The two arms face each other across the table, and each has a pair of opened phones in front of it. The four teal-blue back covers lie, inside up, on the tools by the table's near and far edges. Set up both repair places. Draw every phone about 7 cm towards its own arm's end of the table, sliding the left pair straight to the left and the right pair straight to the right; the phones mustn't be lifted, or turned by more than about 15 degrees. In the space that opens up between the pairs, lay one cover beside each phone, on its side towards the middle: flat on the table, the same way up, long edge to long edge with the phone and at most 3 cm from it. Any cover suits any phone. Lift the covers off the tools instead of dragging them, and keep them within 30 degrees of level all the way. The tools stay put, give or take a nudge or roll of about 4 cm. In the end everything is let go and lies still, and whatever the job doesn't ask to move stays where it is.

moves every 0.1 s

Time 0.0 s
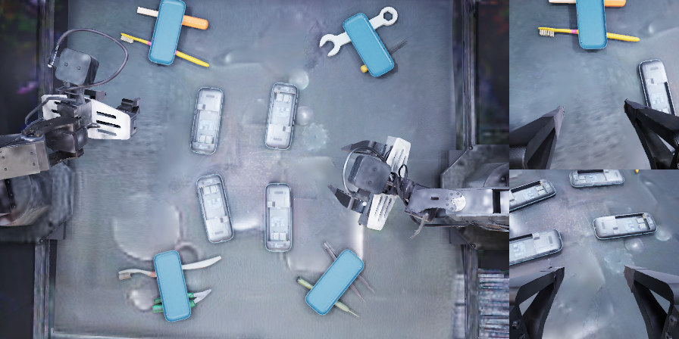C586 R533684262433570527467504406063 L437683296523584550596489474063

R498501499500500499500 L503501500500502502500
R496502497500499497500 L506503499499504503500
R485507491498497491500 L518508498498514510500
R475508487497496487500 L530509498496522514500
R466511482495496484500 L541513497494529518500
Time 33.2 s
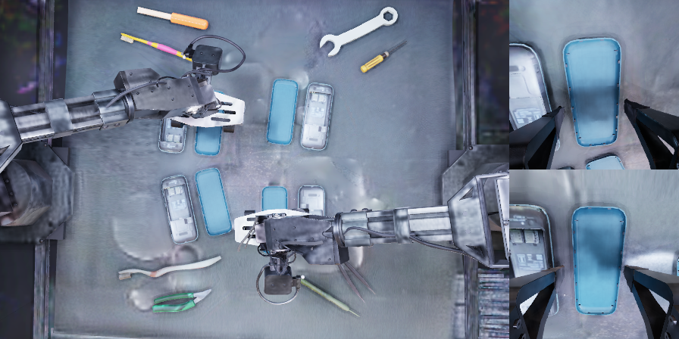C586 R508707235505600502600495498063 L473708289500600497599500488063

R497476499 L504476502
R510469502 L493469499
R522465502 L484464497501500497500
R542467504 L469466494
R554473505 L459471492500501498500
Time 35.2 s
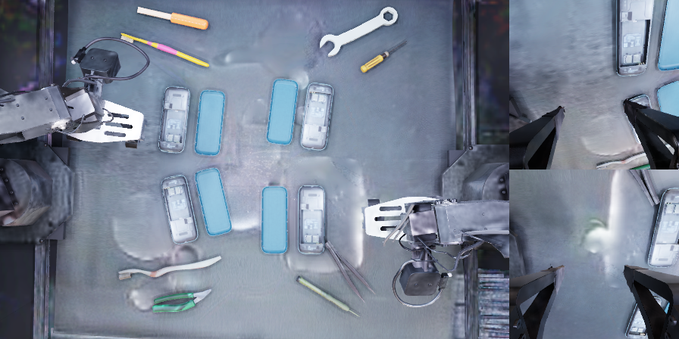C586 R558684240503600501600497498063 L436685280502600497599497485063

hold
hold
hold
hold
hold
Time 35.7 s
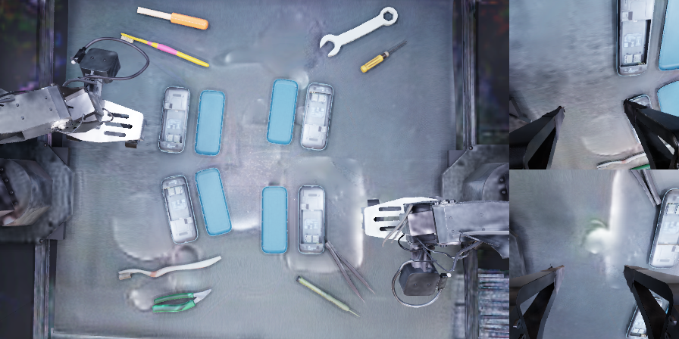C586 R558684240503600501600497498063 L436685280502600497599497485063

hold
hold
hold
hold
hold
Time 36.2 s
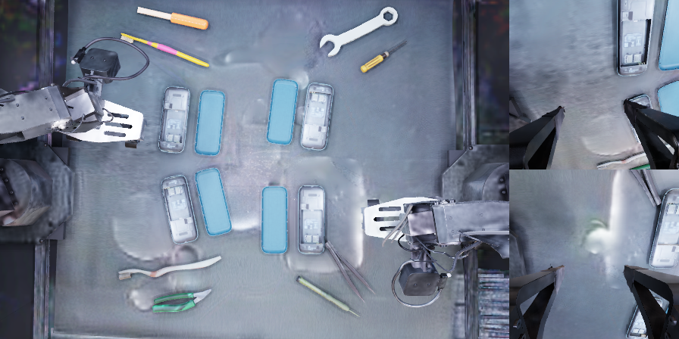C586 R558684240503600501600497498063 L436685280502600497599497485063

hold
hold
hold
hold
hold
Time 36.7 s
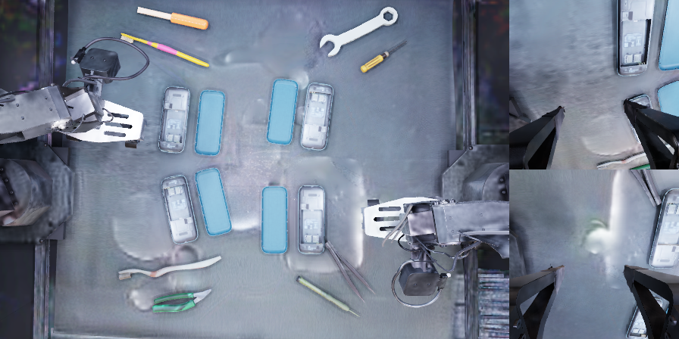C586 R558684240503600501600497498063 L436685280502600497599497485063

done
